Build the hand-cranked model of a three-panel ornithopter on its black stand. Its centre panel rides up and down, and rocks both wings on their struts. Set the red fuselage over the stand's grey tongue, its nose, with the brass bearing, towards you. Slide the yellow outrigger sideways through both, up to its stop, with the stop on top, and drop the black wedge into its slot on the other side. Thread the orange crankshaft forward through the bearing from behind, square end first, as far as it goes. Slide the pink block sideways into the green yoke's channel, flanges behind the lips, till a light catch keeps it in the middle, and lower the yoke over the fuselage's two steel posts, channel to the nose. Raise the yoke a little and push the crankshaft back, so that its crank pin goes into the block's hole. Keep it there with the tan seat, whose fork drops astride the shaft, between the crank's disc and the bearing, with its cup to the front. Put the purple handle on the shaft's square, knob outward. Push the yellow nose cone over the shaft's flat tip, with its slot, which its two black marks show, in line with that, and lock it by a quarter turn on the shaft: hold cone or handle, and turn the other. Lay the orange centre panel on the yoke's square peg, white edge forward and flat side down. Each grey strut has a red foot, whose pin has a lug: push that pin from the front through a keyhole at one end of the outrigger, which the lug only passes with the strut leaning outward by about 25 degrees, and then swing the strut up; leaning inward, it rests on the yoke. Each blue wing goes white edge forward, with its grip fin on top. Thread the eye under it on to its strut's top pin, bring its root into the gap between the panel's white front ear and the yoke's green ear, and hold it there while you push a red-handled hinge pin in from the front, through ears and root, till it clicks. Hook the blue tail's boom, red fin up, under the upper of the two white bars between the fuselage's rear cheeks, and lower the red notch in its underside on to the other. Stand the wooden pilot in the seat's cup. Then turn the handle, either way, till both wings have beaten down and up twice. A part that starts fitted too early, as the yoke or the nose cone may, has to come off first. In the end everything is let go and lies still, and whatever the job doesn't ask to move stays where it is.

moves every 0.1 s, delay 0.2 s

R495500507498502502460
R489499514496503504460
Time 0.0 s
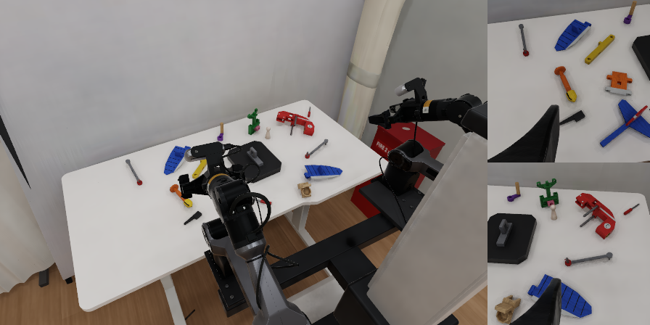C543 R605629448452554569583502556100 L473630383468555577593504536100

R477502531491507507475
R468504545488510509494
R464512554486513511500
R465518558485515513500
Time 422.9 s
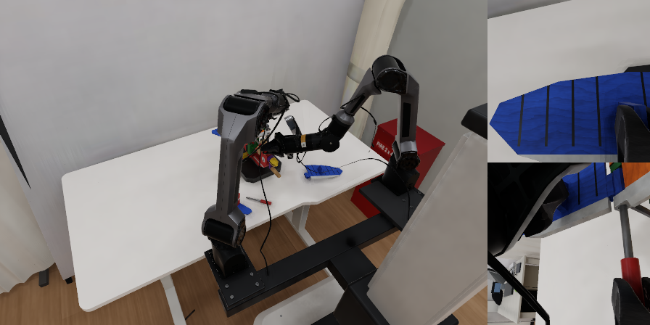C543 R512665449409536522540589522012 L491654466447573544582530548008

R504494506494503512490
R502495506497502505490
R500497506500501500490
R499498504502500495490
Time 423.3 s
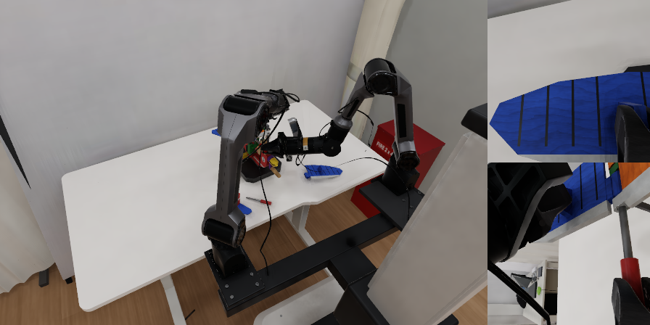C543 R512665449406528521532593517012 L491654466447573544582530548008

R499499503504500492490
R498500503505500490490
R498500503506500489490
R498500503506500489490
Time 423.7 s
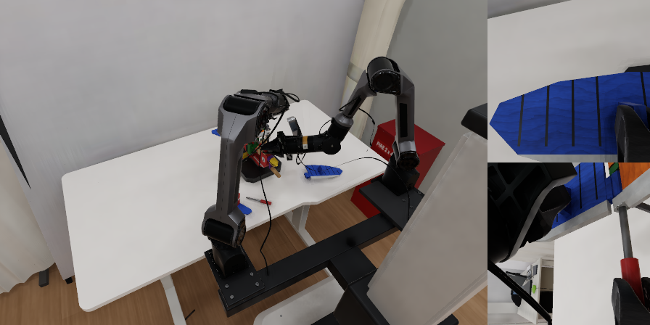C543 R512665449408534521538590520012 L491654466447573544582530549008

R498500503506500490490
R498500504505501490490
R499500504505501491490
R500497505505502492490
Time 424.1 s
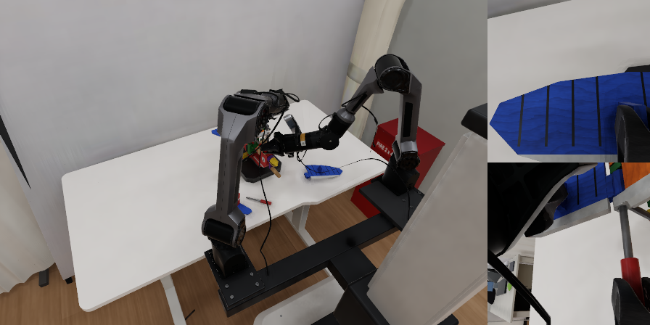C543 R512665449413543523548583526012 L491654466447573544582530549008

R501495506506503494490
R502493507503504500490
R502491507499504506490
R502491508495504514490
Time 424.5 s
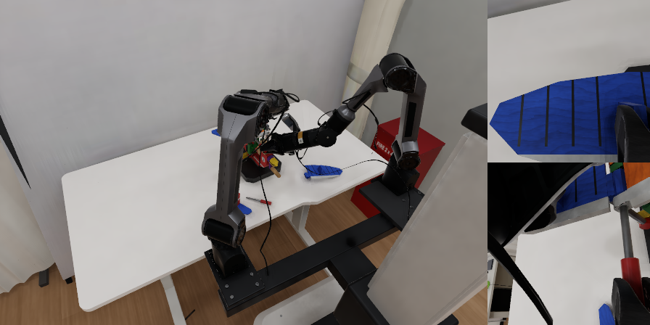C543 R512666449417550526556577531012 L491654466447573544582530549008

R503492508492503519490
R502495509490502522490
R501496508488501522490
R499497508489501518490
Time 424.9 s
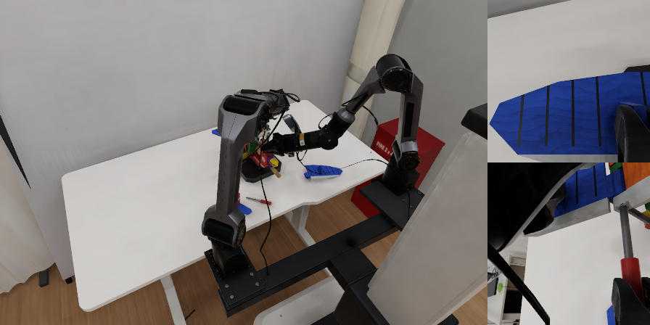C543 R512665449411540523545585526012 L491654466447573544582530549008

R498499507490501514490
R498498508496502503490
R498497509502503493490
R499498509505504489490
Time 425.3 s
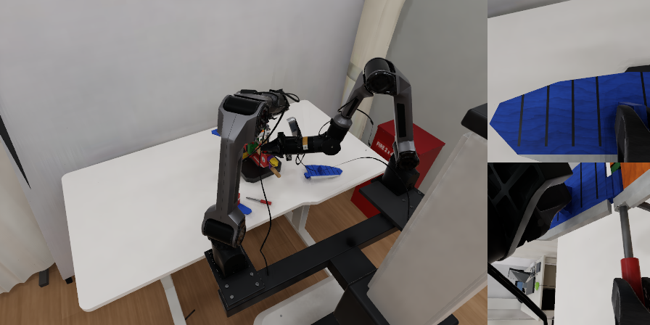C543 R512665449406528519532593519012 L491654466447573544582530549008

R500497508507504489490
R500497509505504493490
R500497509502503497490
R500497509501503500490
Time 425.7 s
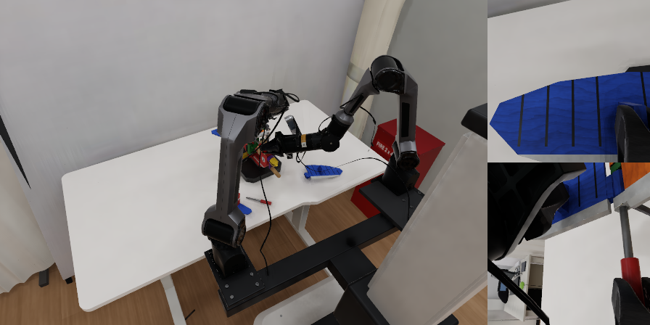C543 R512665449410538521543587524012 L491654466447573544582530549008

R500496509500503501490
R500496508500503501490
R500497508500503501490
R500496509500503501490
R500496509500503501490
R500497509500503501490
R500497509500503501490
R500496509500503501490
R500496508500503501490
R500497508500503501490
R500497508500503501490 L500500500500500500514
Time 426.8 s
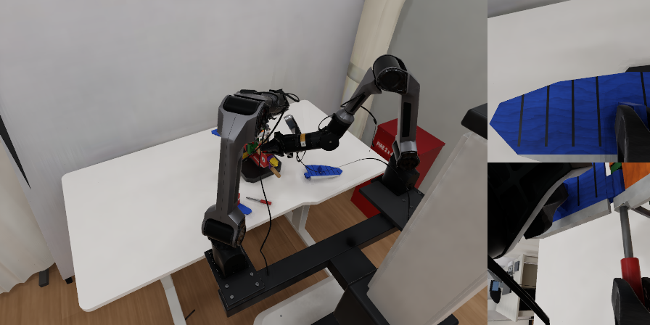C543 R512665449411539521544587524012 L491654466447573544582530549008

R500497508500503501490 L500500500500500500509
R500497508500503501490 L500500500500500501505
R500496508500503502490 L496499497
R500496508500503502490 L496499497
